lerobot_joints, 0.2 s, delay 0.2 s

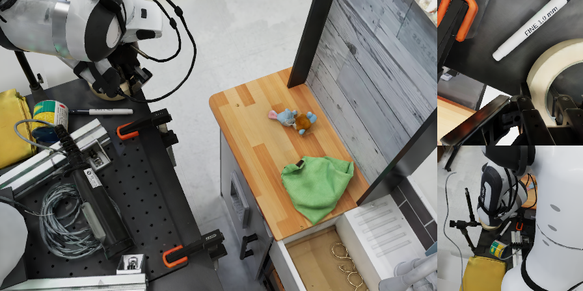R joints 25 20 9 -153 -25 172 28, 306 250 167, 0 0 -100, -50 87 0, 23. Camera 297 -308 923, 16 43 -89, 94 -34 0
{"j1.pos": 24.9, "j2.pos": 20.2, "j3.pos": 8.7, "j4.pos": -153.0, "j5.pos": -24.5, "j6.pos": 172.2, "j7.pos": 27.6, "grip.pos": 26}

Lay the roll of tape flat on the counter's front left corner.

{"j1.pos": 15.7, "j2.pos": 17.9, "j3.pos": 15.3, "j4.pos": -149.4, "j5.pos": -20.5, "j6.pos": 165.8, "j7.pos": 20.6, "grip.pos": 0}
